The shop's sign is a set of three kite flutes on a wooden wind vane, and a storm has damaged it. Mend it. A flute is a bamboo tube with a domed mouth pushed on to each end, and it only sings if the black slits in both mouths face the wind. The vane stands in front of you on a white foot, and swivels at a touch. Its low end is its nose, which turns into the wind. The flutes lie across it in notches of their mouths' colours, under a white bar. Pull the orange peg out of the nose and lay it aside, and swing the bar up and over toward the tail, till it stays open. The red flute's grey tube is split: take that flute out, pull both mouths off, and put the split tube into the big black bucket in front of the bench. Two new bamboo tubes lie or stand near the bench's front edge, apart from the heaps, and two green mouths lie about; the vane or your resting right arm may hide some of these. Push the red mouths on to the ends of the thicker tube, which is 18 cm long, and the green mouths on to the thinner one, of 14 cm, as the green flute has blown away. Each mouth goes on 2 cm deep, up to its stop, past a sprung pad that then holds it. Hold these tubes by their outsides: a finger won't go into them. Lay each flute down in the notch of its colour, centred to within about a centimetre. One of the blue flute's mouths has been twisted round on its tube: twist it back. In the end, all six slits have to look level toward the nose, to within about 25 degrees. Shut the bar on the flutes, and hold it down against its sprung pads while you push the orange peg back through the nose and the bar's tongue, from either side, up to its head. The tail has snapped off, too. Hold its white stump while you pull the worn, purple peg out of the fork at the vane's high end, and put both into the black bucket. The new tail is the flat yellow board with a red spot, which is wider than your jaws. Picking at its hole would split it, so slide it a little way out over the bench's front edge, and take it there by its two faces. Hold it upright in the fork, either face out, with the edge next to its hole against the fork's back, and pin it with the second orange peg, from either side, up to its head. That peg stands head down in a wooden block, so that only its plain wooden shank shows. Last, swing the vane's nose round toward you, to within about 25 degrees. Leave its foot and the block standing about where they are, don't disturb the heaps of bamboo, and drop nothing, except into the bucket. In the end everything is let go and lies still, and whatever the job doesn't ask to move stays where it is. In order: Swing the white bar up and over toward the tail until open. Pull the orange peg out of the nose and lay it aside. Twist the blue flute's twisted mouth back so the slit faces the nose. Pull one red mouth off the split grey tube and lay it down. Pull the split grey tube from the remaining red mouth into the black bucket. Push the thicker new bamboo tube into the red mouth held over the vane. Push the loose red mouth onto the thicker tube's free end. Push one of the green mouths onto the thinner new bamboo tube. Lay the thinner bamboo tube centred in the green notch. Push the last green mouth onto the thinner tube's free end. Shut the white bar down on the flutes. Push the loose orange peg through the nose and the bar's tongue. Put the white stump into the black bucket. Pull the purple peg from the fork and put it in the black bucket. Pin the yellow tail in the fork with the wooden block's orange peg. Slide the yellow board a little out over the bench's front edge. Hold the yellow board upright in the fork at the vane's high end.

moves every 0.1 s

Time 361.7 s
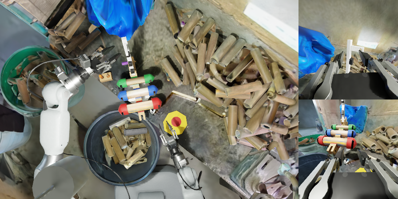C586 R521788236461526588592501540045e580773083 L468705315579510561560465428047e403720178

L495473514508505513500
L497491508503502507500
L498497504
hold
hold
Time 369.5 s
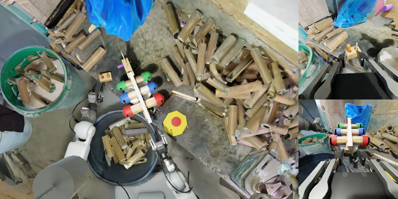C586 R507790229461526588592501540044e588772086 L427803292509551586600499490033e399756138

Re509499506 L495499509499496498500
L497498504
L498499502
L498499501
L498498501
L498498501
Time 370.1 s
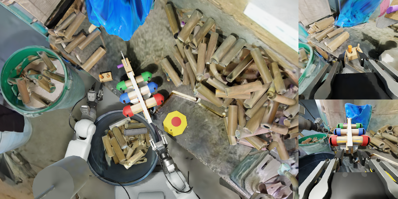C586 R507790229461526588592501540044e590772088 L426803294507552585600497494033e401757140

hold
hold
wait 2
R499501503 L500503503
R498501505 L500506507
R497502509 L502511513
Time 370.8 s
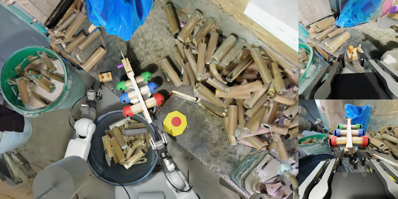C586 R507789230461526588592501540044e590772090 L425804296507552585600497494033e402757142

R495503512500500500500 L503515517
R493503515 L502515518
R493504516500499500500e500506520 L501514517
R493503515500499500494e502505520 L501511515
R495503514501499499494 L501509512
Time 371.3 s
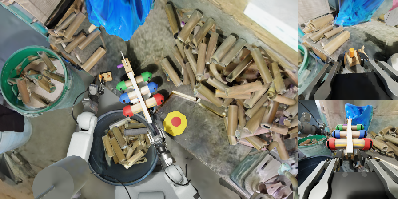C586 R504790238460525588591500541041e588775097 L425810304507552585600497494033e407757150

R496503509500500499495 L502506508
R498503506 L502504506
R498502502 L502502503
R499503501e504500504 L502501501
R500503500500500500462e504499503 L502501500501501501467
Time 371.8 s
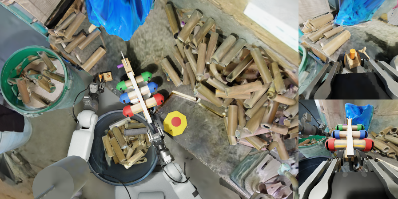C586 R503790240461525588591500541038e588776100 L425811306507552585600497494033e408757152

R500502500500499500462 L502501500501501501467
R500502500500500500474 L502502499500500500478
R500502500500500500481 L501502499500500500485
R500502500500500500481 L501501500500500500485
R501502500499500500481 L501501500500500500485
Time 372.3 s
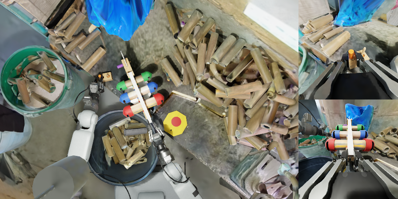C586 R502790240460524588591500541020e588776100 L426811307507551586600498494016e408757152

R500502500 L501498499
R499504500 L500495499
R499506501 L500486499
R498509502499501499490 L497478500
R498508501 L497472501
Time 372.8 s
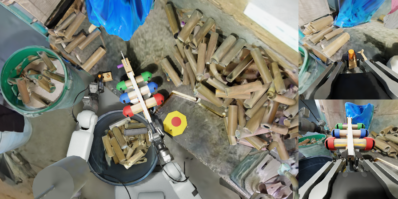C586 R502792240461525588591500540020e588776101 L426806306507552585600497494016e407756151

R499506501e505500506 L498470501
R500504501e508499507 L498474502
R500502500 L498478502
L498488501
L498493501
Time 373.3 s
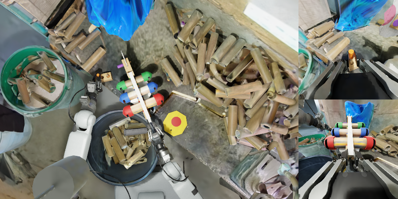C586 R502793240461526588592500540020e589776102 L426798306507552585600497494016e405755151

L498496501
L498497501
L498497501
L498497501
L498497501
L499498501
hold
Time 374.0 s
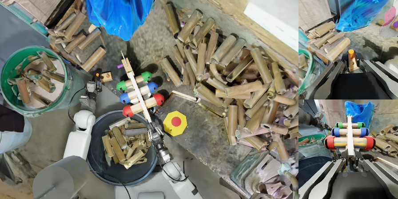C586 R502793240461526588592500540020e589776102 L426797306507551586600498494016e404755150

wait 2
R500502500 L499497492500498496490
R500503500 L498495484500497493490
R500504500 L498494467499494487490
R500504500 L499492454499491481490
R500504500 L505491446499490478490
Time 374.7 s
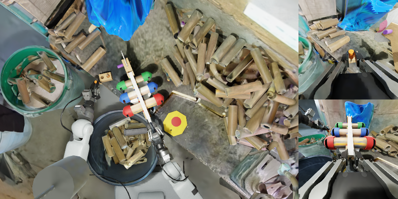C586 R502793240461525589592500540020e589776102 L425794295508550586598478503016e402759139

R500504500 L509492443499489476490e496514444
R500504500e505499504 L516495443499489475490e501513444
R500504500e505499505 L519499444499490476490
R500504500 L525502445499490476490
R500504500 L527504445498490476490
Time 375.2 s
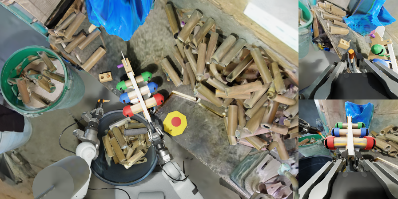C586 R502793240461525589592500540020e590776103 L434792265512546588573436524016e408767109

R500504500 L528504445498490476490
R500504500 L527504446497490476490
R500504500 L528505446497490475490e542508442
R500504500 L527504447497490475490e545503441
R500504500 L528505451497490475490
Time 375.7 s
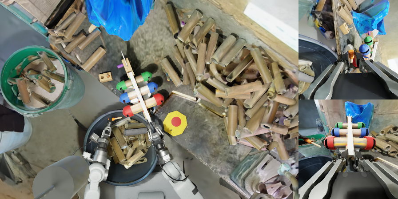C586 R502793240461525589592500540020e590776103 L447794241516543589537414535016e424771084

R500504500 L528505457497490476490
R500504500 L530509476497491478490
R500505500 L531511492497492480490e516501493
R500504500 L533512507497493482490e506507510
R500504500e504499504 L534514514497495485490
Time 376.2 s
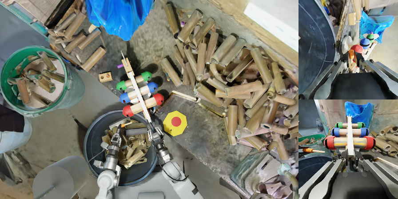C586 R502793240461525589592500540020e591776103 L464799233518540590493410542016e438771075

R500504500e504499504 L531511516498497488490
R500504500 L526511513499498492490e499508518
R500504500 L520510510500499497490e485504517
R500504500 L519510506
R500504500 L514507504
